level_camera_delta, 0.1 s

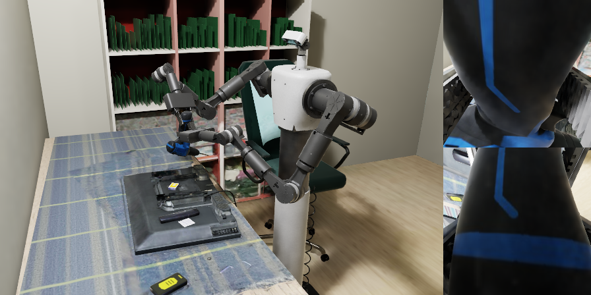R -162 508 1734, 33 79 -52, 74 13 66, 55. L -175 563 1742, -64 15 75, 76 0 65, 57. Camera 903, 0 34 94, 100 0 0

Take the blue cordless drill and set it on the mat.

R500499500500500500459 L500500500500500499523
